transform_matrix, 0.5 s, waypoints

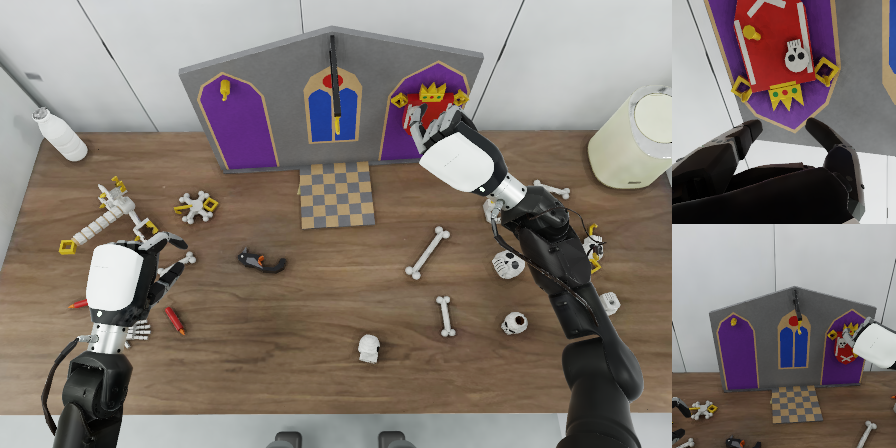R 612 -170 253, 100 -5 -4, 5 98 21, 43, tips -10 123 180, -7 186 174, -12 129 110, -34 125 105, -51 127 109. L 409 260 141, 46 -56 -69, 74 -20 64, 22, tips 52 134 169, 48 178 163, 41 131 105, 62 128 97, 78 128 96. Camera 149 0 849, 41 0 -91, -1 -100 0
right matrix: -0.033 0.054 0.998 0.612 0.213 0.976 -0.046 -0.170 -0.977 0.211 -0.043 0.253; gripper: 0.043; thumb: -0.010 0.123 0.180; index: -0.007 0.186 0.174; middle: -0.012 0.129 0.110; ring: -0.034 0.125 0.105; little: -0.051 0.127 0.109
left matrix: 0.495 0.740 0.456 0.409 0.807 -0.196 -0.558 0.260 -0.323 0.644 -0.693 0.141; gripper: 0.022; thumb: 0.052 0.134 0.169; index: 0.048 0.178 0.163; middle: 0.041 0.131 0.105; ring: 0.062 0.128 0.097; little: 0.078 0.128 0.096

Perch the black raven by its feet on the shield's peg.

right matrix: -0.217 0.142 0.966 0.532 0.690 0.722 0.049 -0.228 -0.691 0.677 -0.255 0.250; gripper: 0.050
left matrix: 0.468 0.884 0.015 0.437 0.847 -0.443 -0.294 0.172 -0.253 0.150 -0.956 0.054; gripper: 0.019
